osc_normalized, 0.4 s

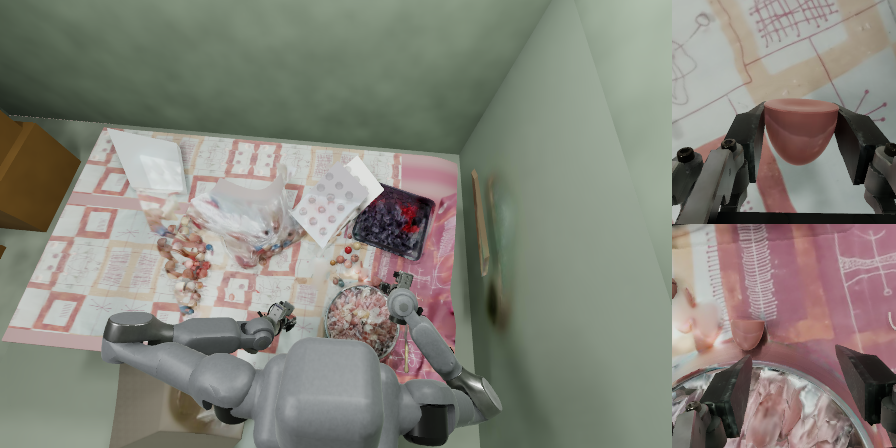R 393 -213 142, 41 -4 -91, -18 -98 -4, 60. L 251 181 80, 36 -19 -91, -47 -88 0, 42. Camera 64 6 1435, 41 2 -91, 10 -100 2

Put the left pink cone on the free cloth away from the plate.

[0.109, 0.143, -0.153, 0.013, 0.149, -0.117, -0.33, -0.150, 0.158, -0.106, 0.003, -0.007, -0.062, 1.00]
